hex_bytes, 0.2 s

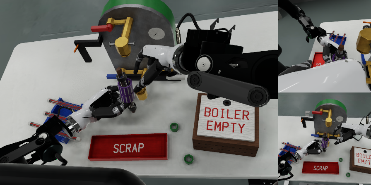R -117 490 374, -87 48 -11, -5 14 99, 49, tips -42 116 190, -43 182 205, -49 122 151, -69 128 142, -89 134 133. L -161 605 399, 98 -21 0, 2 13 99, 14, tips 37 102 197, 40 153 209, 44 111 154, 66 116 149, 87 119 142. Camera 714, -18 81 56, 98 22 0

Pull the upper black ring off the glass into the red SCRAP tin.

82A7ED83B7FF7F97F68478008008008008008008008008008008008008008008008047D07DD8027FC830FFF800800800800800800800800800800800800800800800
